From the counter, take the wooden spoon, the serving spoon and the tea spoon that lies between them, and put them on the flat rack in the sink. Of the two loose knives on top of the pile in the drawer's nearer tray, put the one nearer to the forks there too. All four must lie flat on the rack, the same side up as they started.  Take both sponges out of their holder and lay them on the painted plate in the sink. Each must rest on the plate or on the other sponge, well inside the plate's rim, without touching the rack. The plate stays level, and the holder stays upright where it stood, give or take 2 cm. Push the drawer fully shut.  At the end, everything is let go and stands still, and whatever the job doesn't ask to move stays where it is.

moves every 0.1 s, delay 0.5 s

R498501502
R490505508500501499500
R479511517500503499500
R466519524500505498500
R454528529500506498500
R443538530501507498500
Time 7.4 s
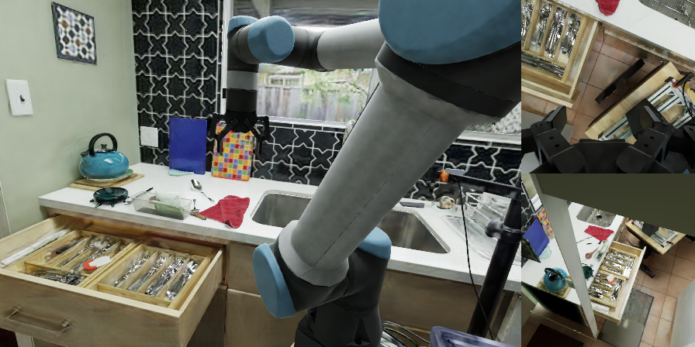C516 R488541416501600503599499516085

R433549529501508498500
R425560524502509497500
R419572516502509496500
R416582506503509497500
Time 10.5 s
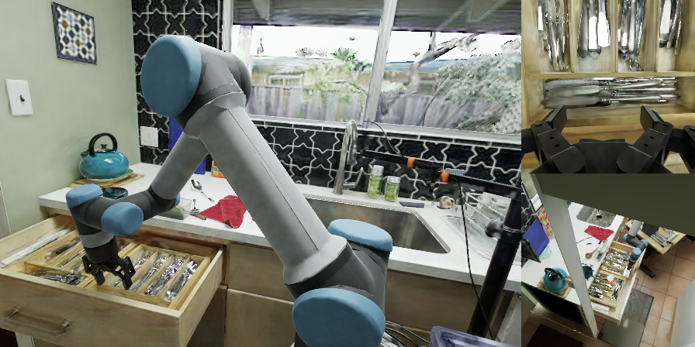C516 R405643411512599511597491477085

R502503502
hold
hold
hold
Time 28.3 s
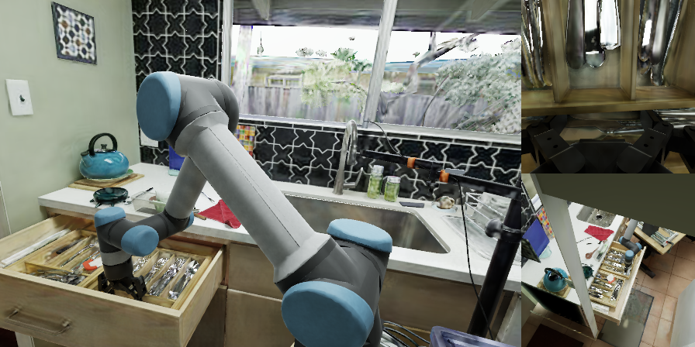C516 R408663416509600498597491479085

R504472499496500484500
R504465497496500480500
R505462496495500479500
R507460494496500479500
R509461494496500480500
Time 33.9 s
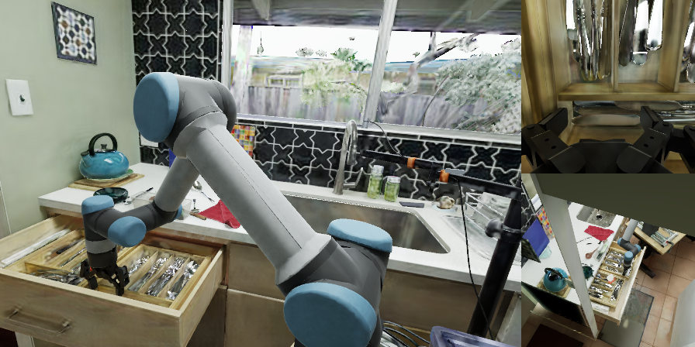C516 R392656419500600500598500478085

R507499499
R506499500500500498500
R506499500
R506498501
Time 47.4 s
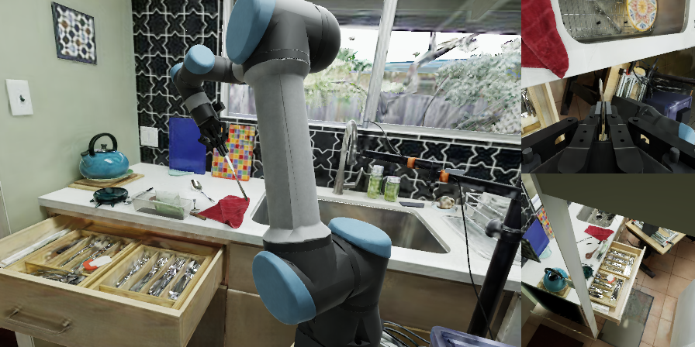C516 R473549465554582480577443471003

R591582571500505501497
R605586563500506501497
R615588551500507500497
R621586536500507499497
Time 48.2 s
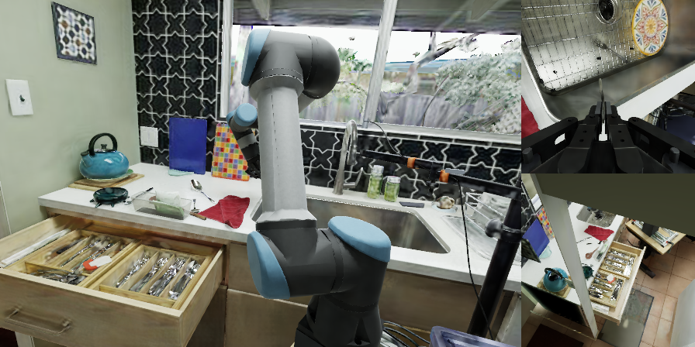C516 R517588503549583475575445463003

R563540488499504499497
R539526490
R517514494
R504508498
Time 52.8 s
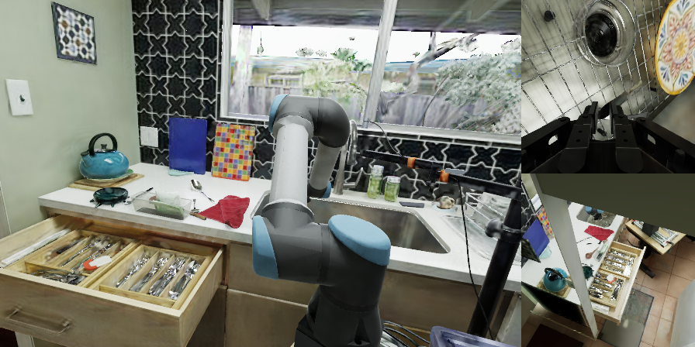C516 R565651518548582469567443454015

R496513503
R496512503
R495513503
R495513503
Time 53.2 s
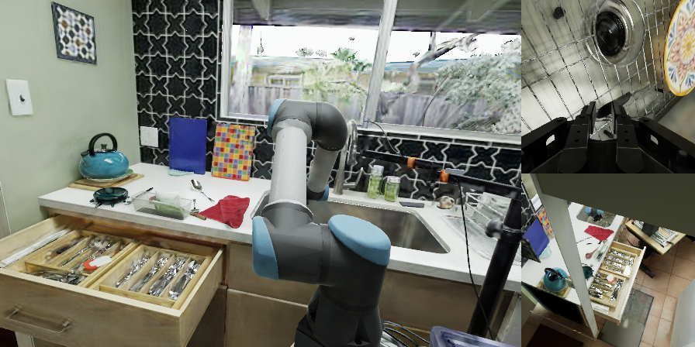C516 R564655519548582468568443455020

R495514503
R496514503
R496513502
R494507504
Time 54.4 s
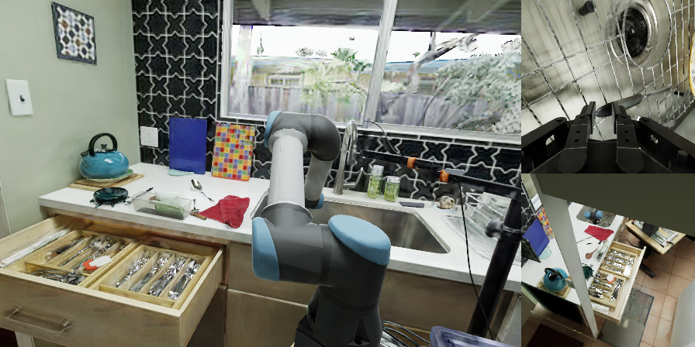C516 R559666523548582469568443454020

R491439503500485508500
R483445504500484509500
R476450505500484508500
R466456507500484509505
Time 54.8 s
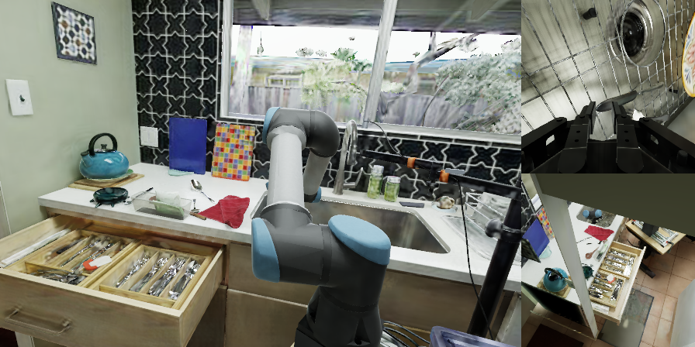C516 R556655524547583470571444458020

R462459506500483509505
R455462507500483510506
R452462506500482509500
R449463507500483509500
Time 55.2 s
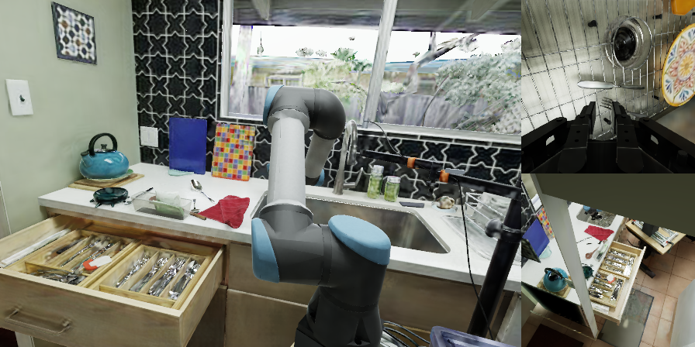C516 R551636525543588478583452473020

R449463507500483509500
R450463507499483509500
R451462507499483509500
R459468505500486507500
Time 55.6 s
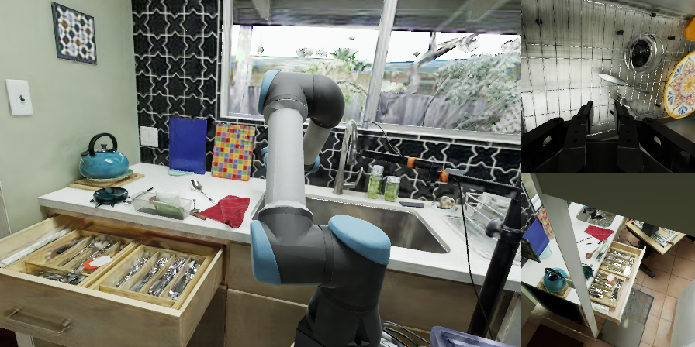C516 R536623528536592487592462491026

R466473504500489506500
R481483502500494503500
R491489501500497502500
R498494499
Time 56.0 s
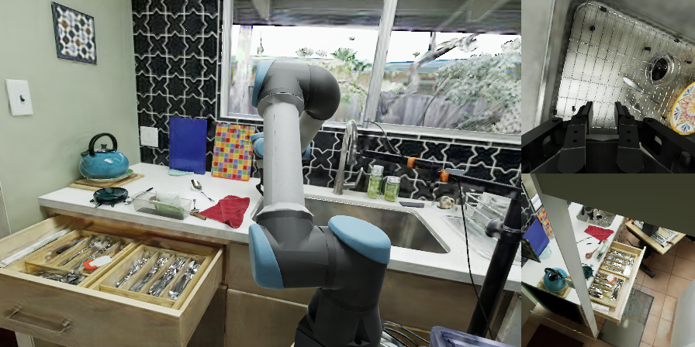C516 R519611530528596493596473512027

R498494500
R498494500
R498495500
R499497499
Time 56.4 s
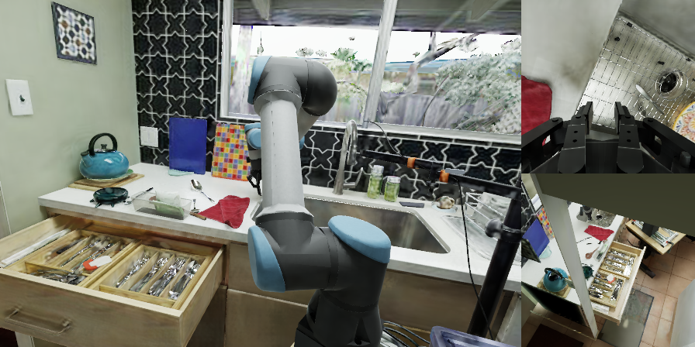C516 R511606532523597495595478521027

hold
hold
hold
hold
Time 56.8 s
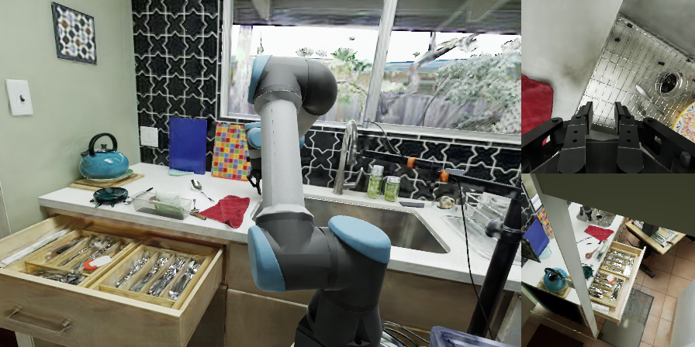C516 R510605532523597495595478521027

R491499503500498501500
R467499512500494503500
R434499523500488507500
R404501528499482510500
R385501524499478511500
R378502515499478511500
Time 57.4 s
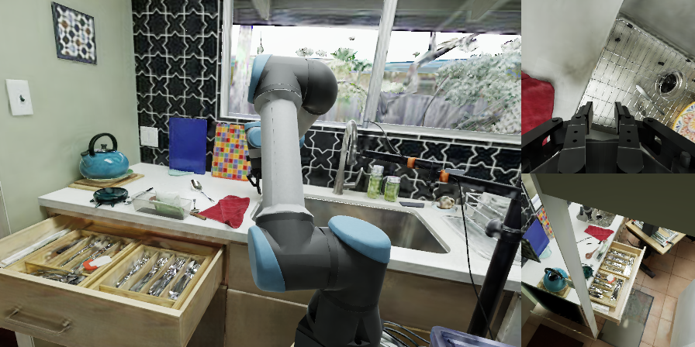C516 R510605532523597496595478521027

R385503506499479511500
R405505499499483509500
R438506496499488506500
R472506496499495502500
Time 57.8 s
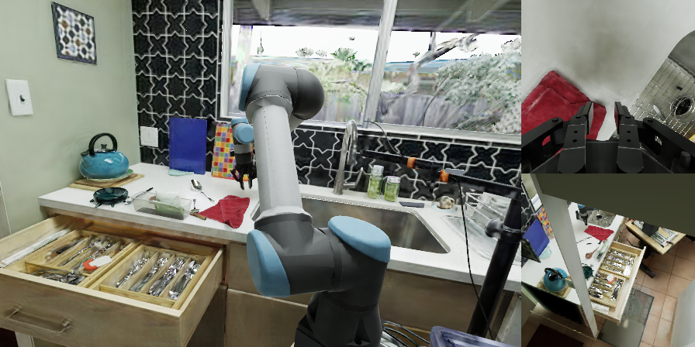C516 R479602541512599499591489540027

R494506498
R500506500
R500506500
R500507500
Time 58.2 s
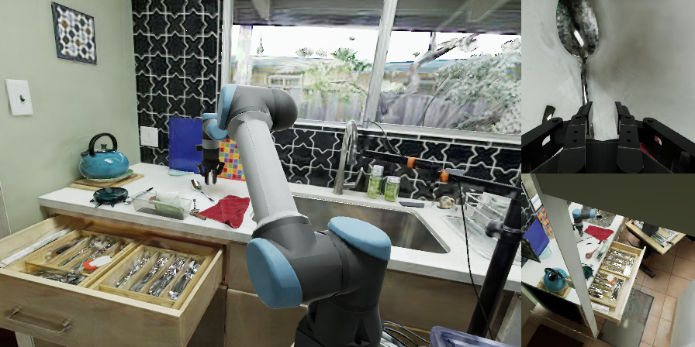C516 R443601542500600501580499560027

R501507499
R500505500
R500502500
hold
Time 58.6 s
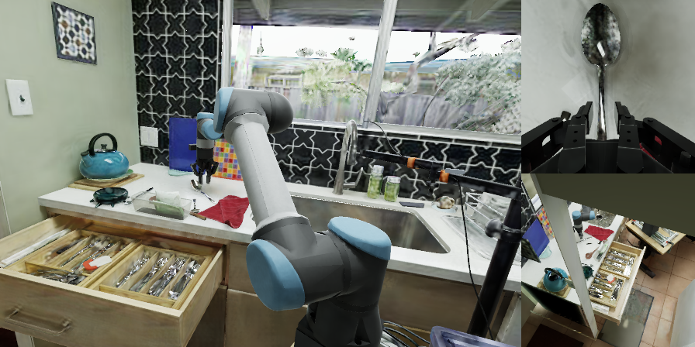C516 R441601542500600501580500561027

hold
hold
hold
R499513500
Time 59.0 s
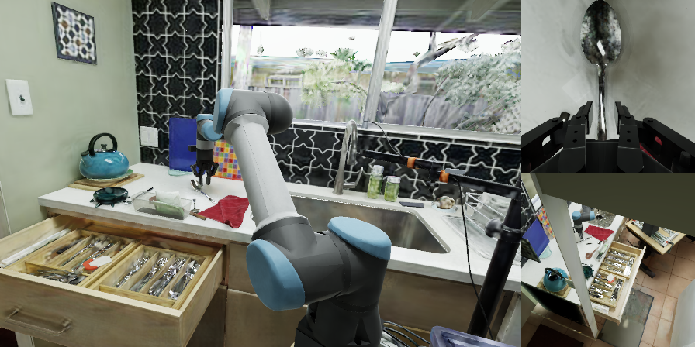C516 R441603541500600500580500561027

R498536499
R497545498
R498529498
R499509499
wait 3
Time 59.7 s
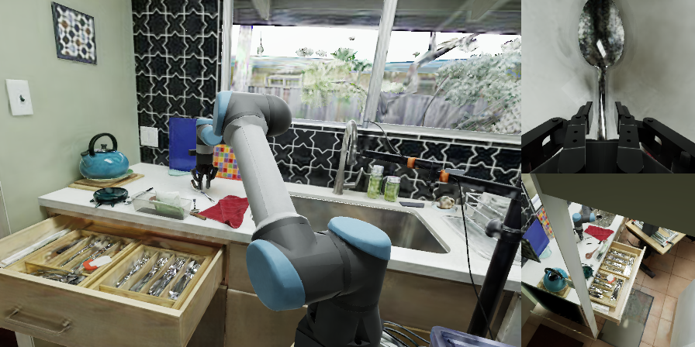C516 R441610541500600500580500561027

R500500500500499500473
R500500500500499500473
R500500500500499500475
R500499500500500500489
R500499500500500500490
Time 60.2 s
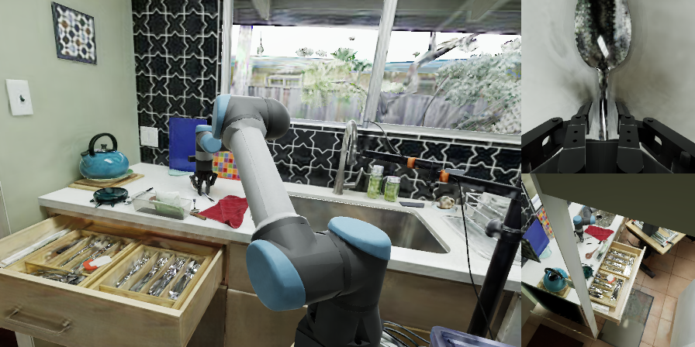C516 R441615541500600500580500561027

R501499500500500500490
hold
hold
hold
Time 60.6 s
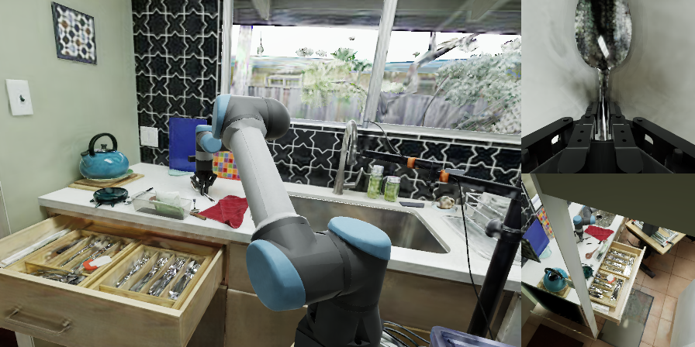C516 R441615541501600500579500561011

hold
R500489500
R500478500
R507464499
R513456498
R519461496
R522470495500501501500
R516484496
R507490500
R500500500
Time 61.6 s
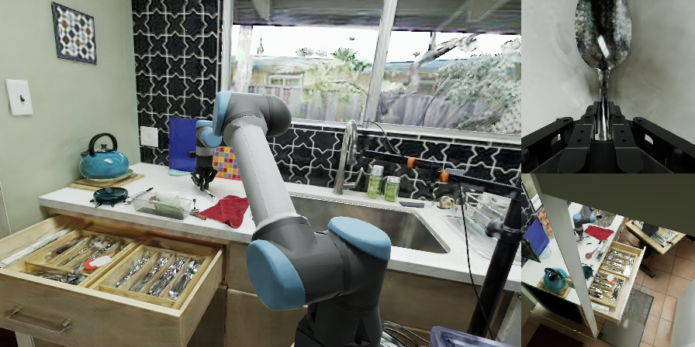C516 R442608540501600500579500561007

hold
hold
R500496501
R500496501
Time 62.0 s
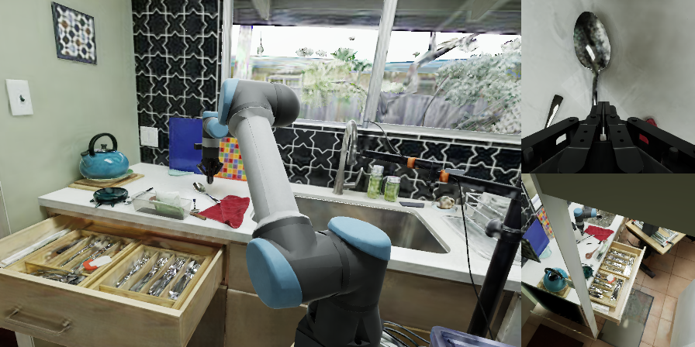C516 R448599539500600499579500561001

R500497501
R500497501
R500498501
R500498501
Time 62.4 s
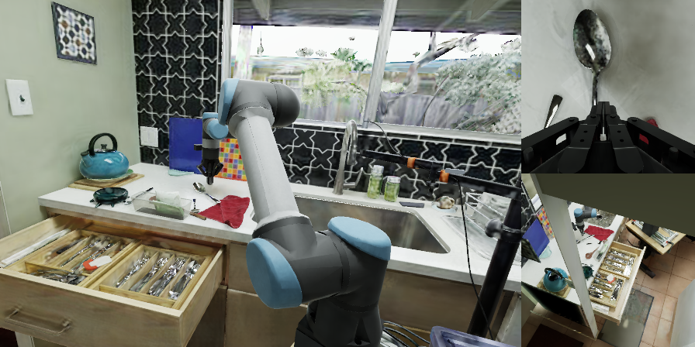C516 R448600538500600499579500561001

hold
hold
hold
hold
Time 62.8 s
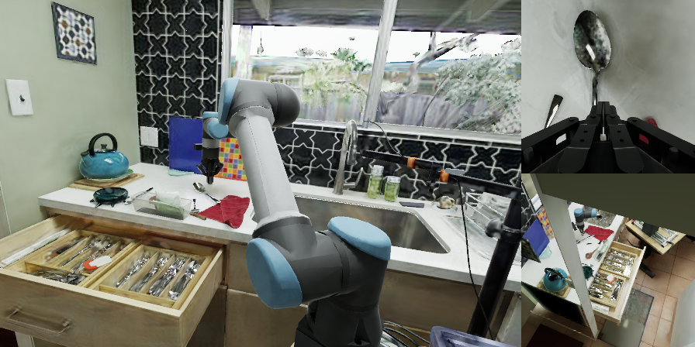C516 R448600538500600500579500561001

R499501499500500500528
R498502498500501500528
R498502497500501500528
R498502496500501500515
R498503496
R497503496500501500500
R497503497
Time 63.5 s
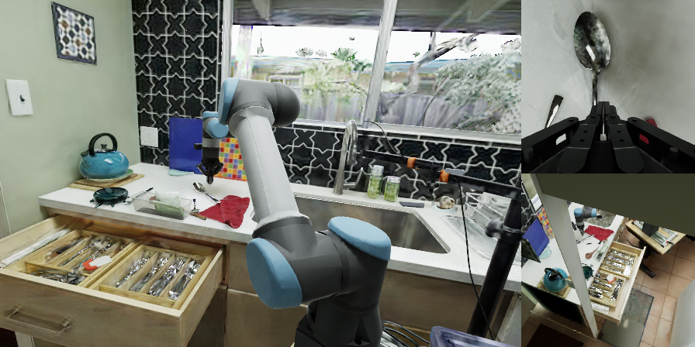C516 R448600538500600500580500561008

R497503496
R498503496500501500500
R498504496
R497503496
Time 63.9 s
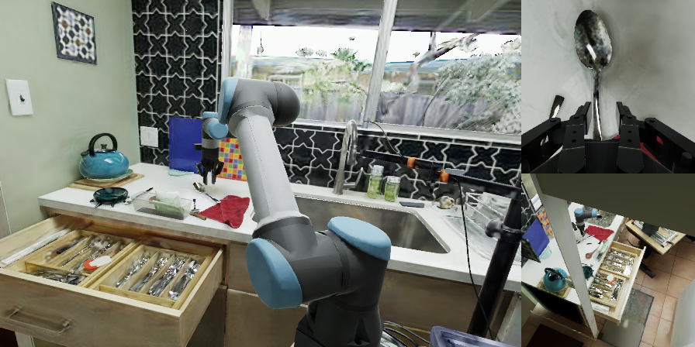C516 R447600538500600500581500559029

R497503496
R497504496
R497504496500501499500
R497503496
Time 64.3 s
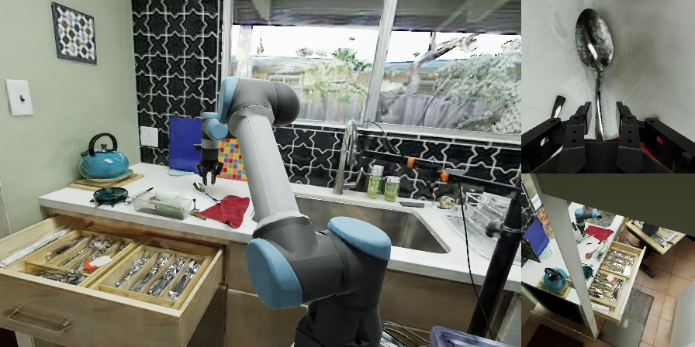C516 R447601537500600500581500558029

R498504496
R498503497
R498503498
R498502498
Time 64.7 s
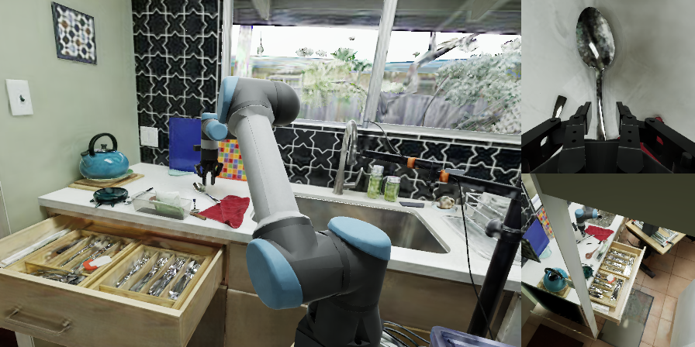C516 R447601536500600500582500558029

R499502498
R499502499
hold
hold
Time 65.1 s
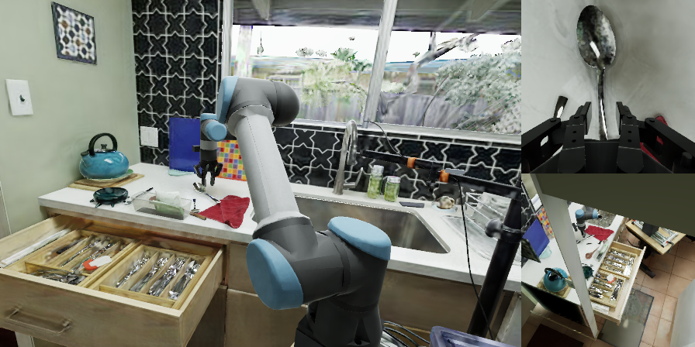C516 R446602536500600500582500557029

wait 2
R500515499500498496500
R500538498502495488500
R499546498503494484500
R499530499503496489500
R499510500501498497500
hold
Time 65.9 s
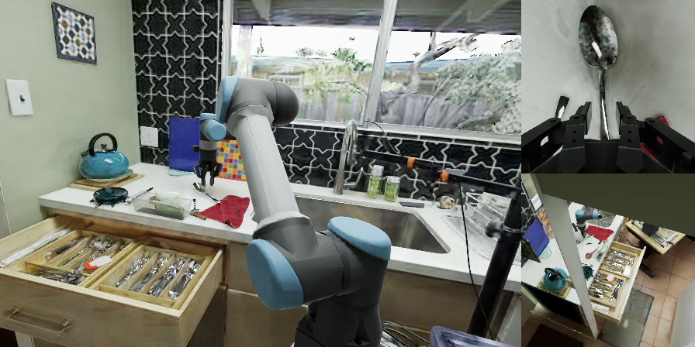C516 R446602536501600500582499557029

hold
hold
hold
hold
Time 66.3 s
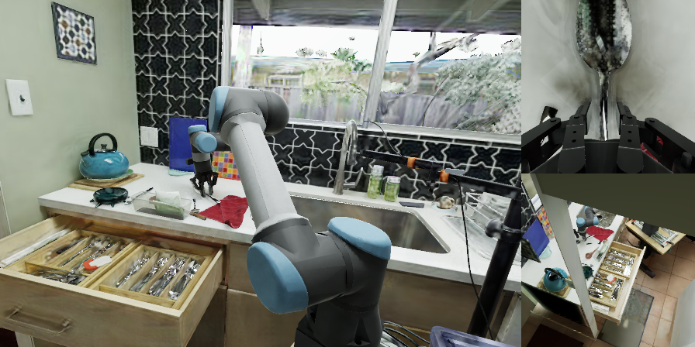C516 R446614535515599504577486562029

R501500501500501500471
R501500501500501500471
R501500500500500500472
R501501500500500500487
R501501500500500500490
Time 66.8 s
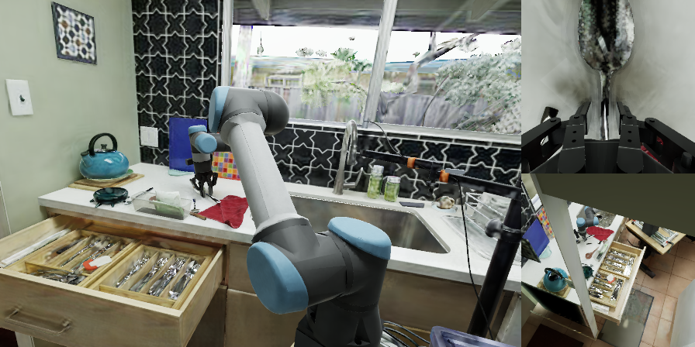C516 R445614535515599504577486562029

R501500500500500500490
R500500500500500500490
hold
hold
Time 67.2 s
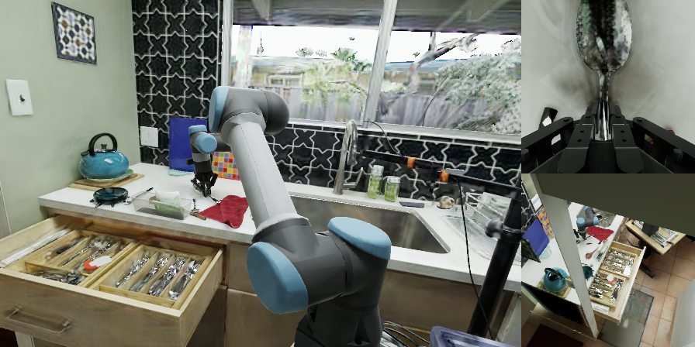C516 R446614535515599504577486562010

hold
hold
R500490500
R500479500
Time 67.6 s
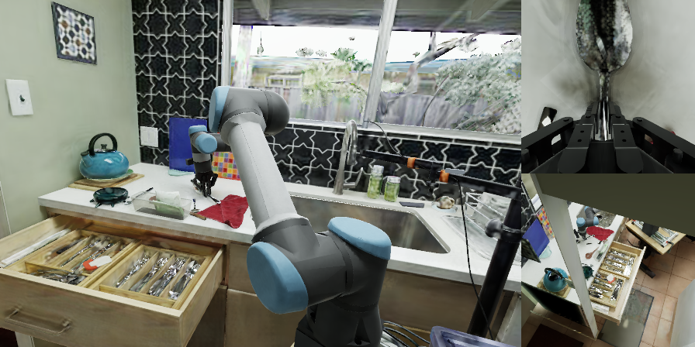C516 R446614535515599504577486562010

R507465498
R513457497
R519462496500501501490
R521472496
R515486497
R506491499
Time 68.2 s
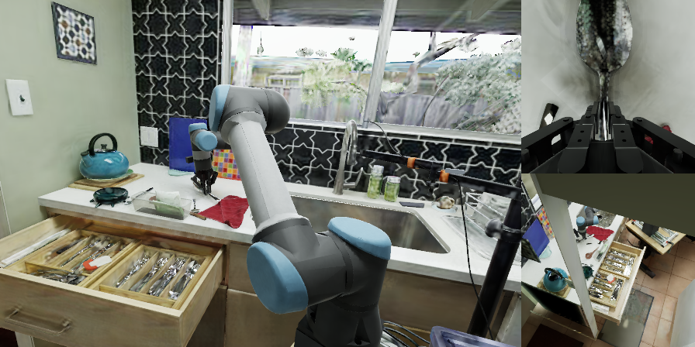C516 R446609535515599504577486562010

R500496500
R500496500
R500496500
R499495500
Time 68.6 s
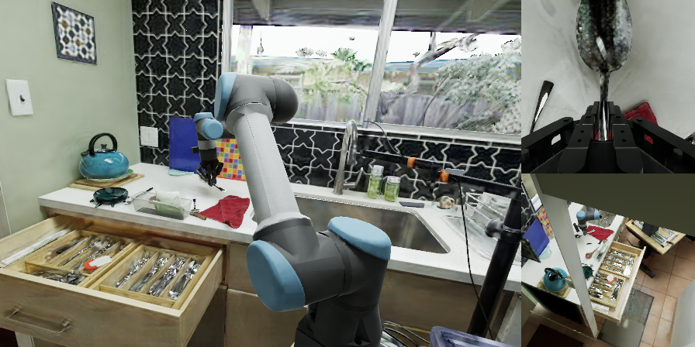C516 R453599533514599503578487561010

R500496500
R500498500
hold
hold
hold
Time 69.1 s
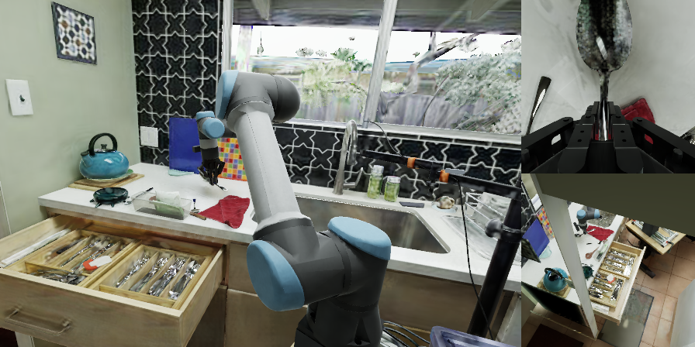C516 R453598533514599503578487561010

R509501501499501501490
R536503504499502502490
R573507505498503503490
R605510502498504505490
R624513492498505506490
R629514479499505507490
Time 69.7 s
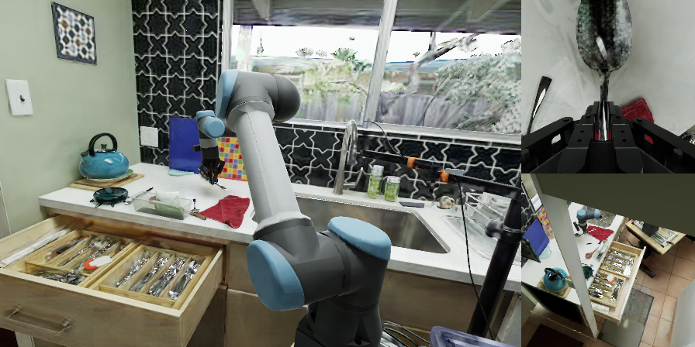C516 R454598533514599503578487561010

R621514467500505506490
R603513461501504505490
R578510463501504504490
R549507474501502503490
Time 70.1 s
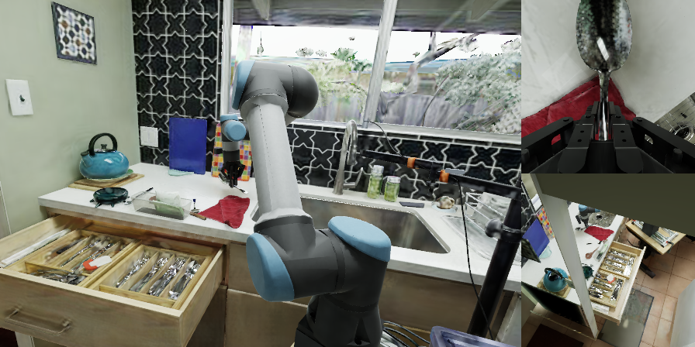C516 R481601534509600500581492558010

R521503488
R505501498
hold
hold
